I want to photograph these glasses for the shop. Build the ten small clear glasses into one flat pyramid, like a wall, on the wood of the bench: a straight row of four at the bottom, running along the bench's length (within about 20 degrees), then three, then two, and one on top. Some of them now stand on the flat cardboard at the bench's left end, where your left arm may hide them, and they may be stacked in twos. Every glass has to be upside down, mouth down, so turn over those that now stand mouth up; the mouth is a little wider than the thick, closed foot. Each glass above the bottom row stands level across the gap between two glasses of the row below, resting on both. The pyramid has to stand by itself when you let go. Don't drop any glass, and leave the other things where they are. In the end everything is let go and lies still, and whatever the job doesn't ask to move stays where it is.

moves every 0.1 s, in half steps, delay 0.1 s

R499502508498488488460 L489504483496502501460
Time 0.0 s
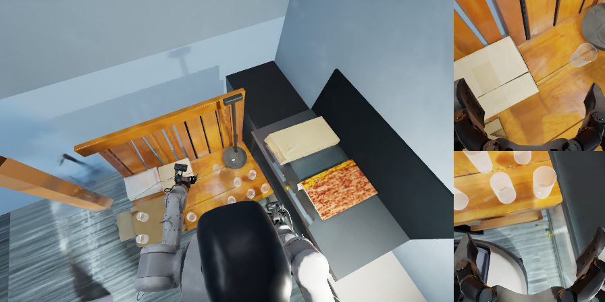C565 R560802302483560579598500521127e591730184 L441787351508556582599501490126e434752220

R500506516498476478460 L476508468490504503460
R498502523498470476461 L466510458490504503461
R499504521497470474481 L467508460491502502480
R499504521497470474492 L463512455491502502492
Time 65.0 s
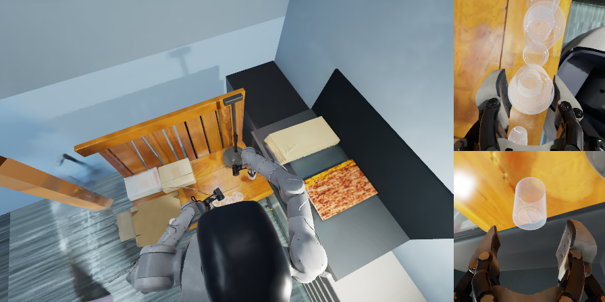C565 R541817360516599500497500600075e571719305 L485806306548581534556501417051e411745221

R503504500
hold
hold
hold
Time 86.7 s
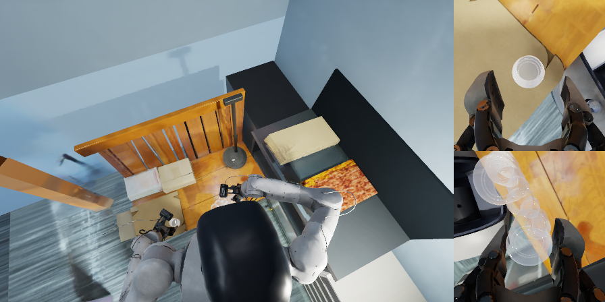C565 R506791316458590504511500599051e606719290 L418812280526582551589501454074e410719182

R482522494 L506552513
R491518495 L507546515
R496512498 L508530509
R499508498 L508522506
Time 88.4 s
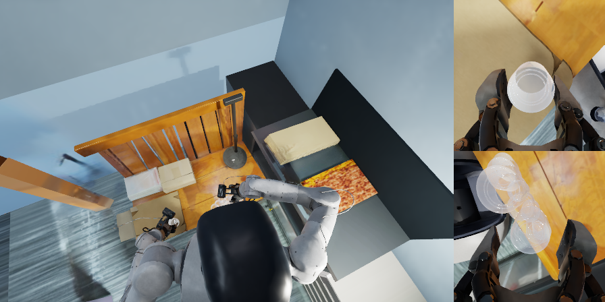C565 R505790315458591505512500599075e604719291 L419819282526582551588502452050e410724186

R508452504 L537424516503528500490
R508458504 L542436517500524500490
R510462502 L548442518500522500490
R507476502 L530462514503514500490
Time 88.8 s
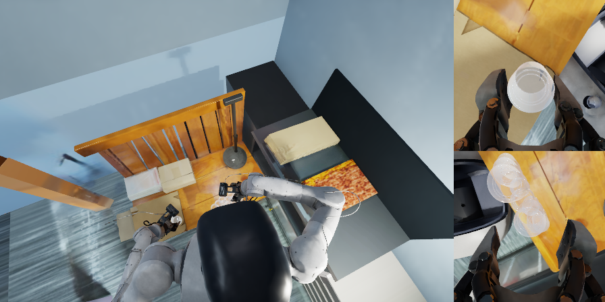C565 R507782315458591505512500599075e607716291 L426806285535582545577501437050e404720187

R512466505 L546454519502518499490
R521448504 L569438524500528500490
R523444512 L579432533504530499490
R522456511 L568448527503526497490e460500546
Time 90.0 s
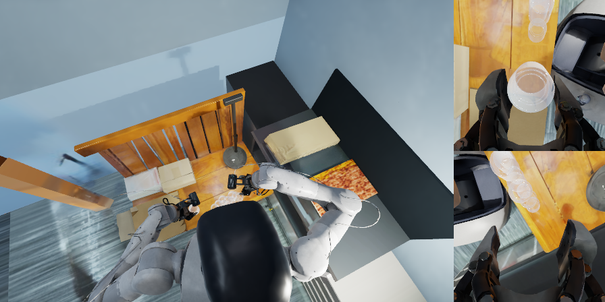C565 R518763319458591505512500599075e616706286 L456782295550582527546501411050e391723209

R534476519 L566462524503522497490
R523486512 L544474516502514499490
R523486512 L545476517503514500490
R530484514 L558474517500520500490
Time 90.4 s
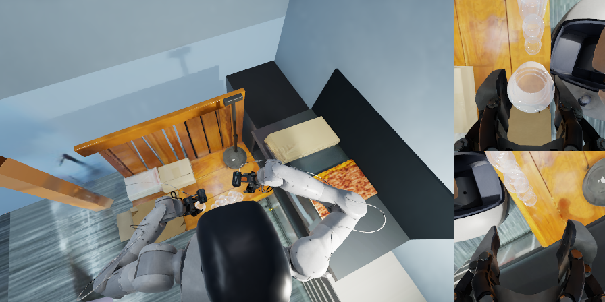C565 R523759322458591505511500599075e619704284 L465777298553582522536502407050e390727220

R538482521 L570466523500524497490e510524588
R523488512 L544478519502514499490e501508561
R523492512 L542482517502514499490
R531492516e513482487 L558480517500520500490
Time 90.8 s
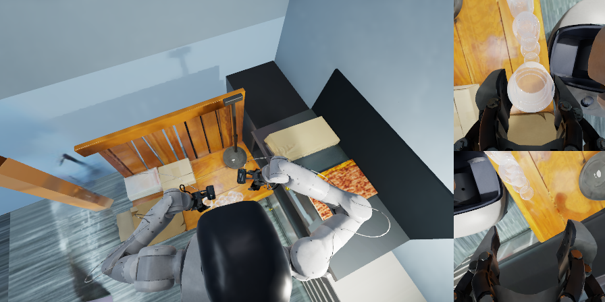C565 R529756324458591505511500599075e621703281 L475772302555582515524501403050e392731234

R542490523e514480483 L571472524502522499490
R527494514 L547480516502514499490e503490567
R523498512 L547488516502514499490e500482570
R524500511 L551494518501518502490
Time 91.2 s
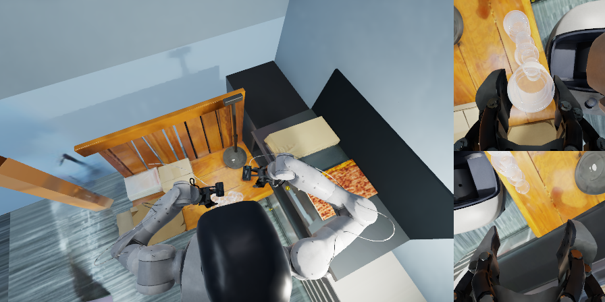C565 R535755328458590505511500599075e623700278 L486768305557582508512501401050e396734248

R527500514 L558490517500518500490
R522500511 L548490515500516500490e518486563
R511500507 L528494508502508499490e496474545
R511500507 L515508506500508500490
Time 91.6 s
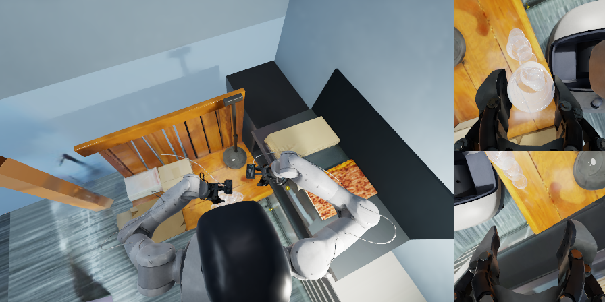C565 R539755330458591505511500599075e625700277 L495766309558581502502502400050e400733260

R514502507 L515518503498512501490
R515502509 L521514504500510500490
R511502507 L520510502500508500490e502484527
R509502505 L515510503500508500490e496478527
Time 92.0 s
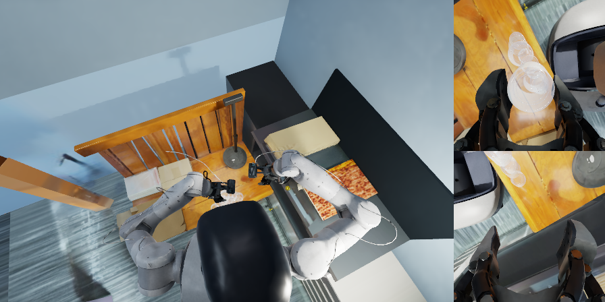C565 R542755331458591505511500599075e625700276 L498769310558582499496502400050e401731264

R508502504e503488497 L508510504500506500490
R508502504e503488497 L508508501500506500490
R508502504 L511508501
R507502502 L511506501500506500490
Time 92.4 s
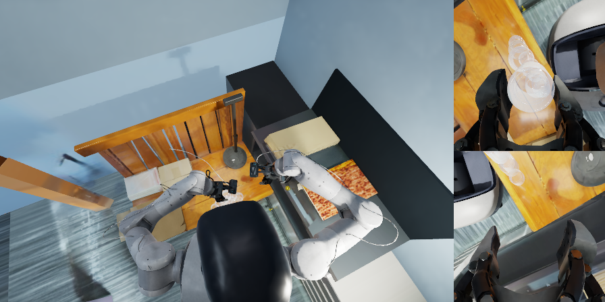C565 R543756332458591505511500599075e626698275 L500771310558582497492502400050e401729268

R507502502 L510506500e500486518
R504500502 L507502499e496484514
hold
hold
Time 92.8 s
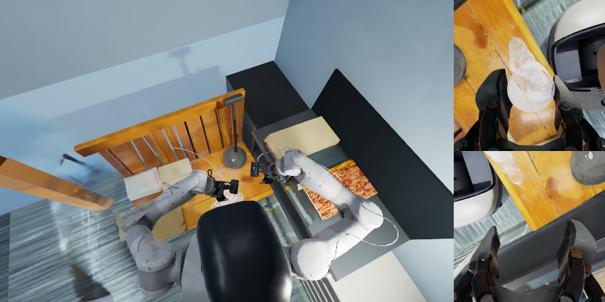C565 R544756332458591505511500599075e626698275 L501771311557582495489502401050e402728270

hold
L502512499
L501522502
L500526497
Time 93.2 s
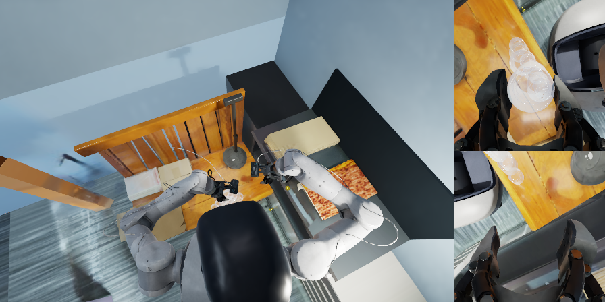C565 R544756332458591505511500599075e626698275 L501773311557582496490502401050e402728270

L502522496
L502516496
L503510497e495490507
L503504497500502500525e493486511
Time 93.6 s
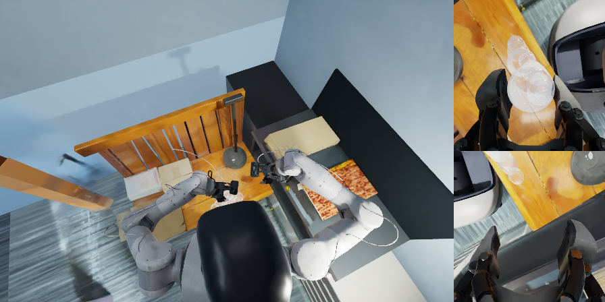C565 R544756332458591505512500599075e626698275 L502776311558582495490502401050e402729269

L497502500501502502525
L498500501500500500522
L500500500500500500505
L497482500
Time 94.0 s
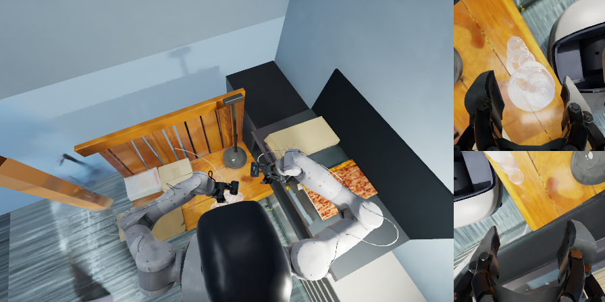C565 R544756332458591505512500599075e626698275 L502777311558582495489502401074e401727270

L493462501e485474513
L485436504e478462518
L483422504
L484414505
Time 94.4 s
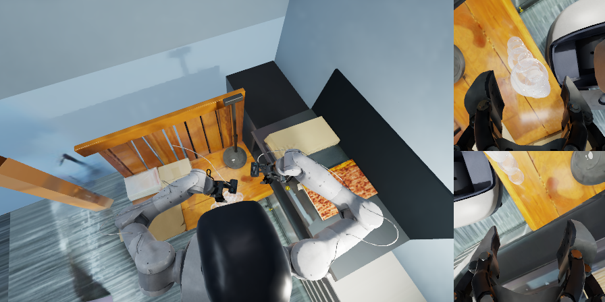C565 R544756332458591505512500599075e626698275 L500768310558582494489500401074e399722272

L484412508
L488448507
L495482507
hold
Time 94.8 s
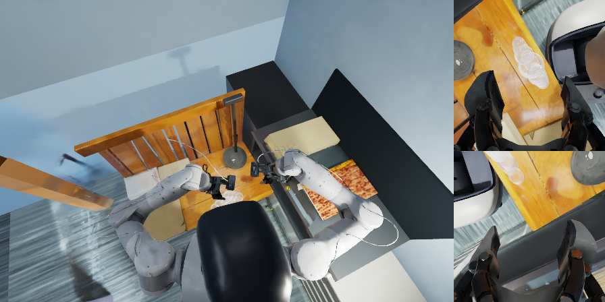C565 R544756332458591505512500599075e626698275 L497755311558581495489502401074e396716275

hold
hold
hold
hold
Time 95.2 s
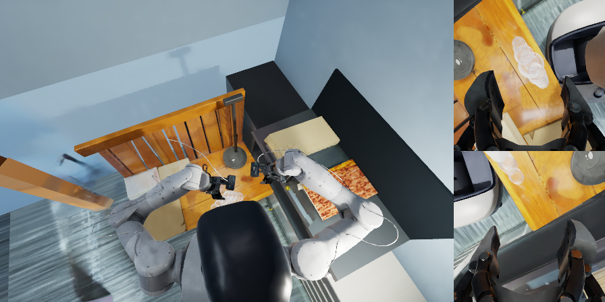C565 R544756332458591505512500599075e626698275 L497755311558582495489502401074e396716275

hold
hold
hold
hold
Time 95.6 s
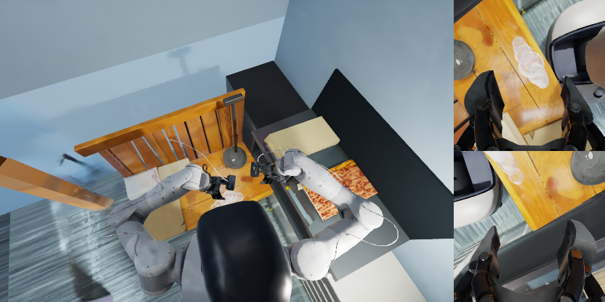C565 R544756332458591505512500599075e626698275 L497755311558582495489502401074e396716275

hold
hold
hold
hold
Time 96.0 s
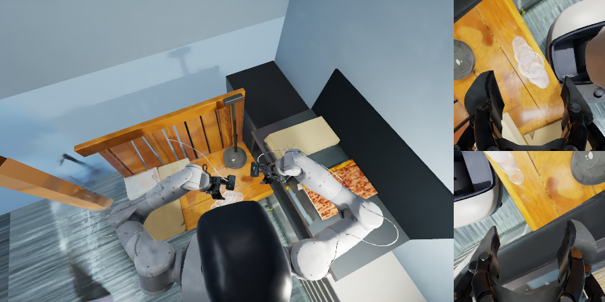C565 R544756332458591505512500599075e626698275 L497755311558582495489502401074e396716275

done
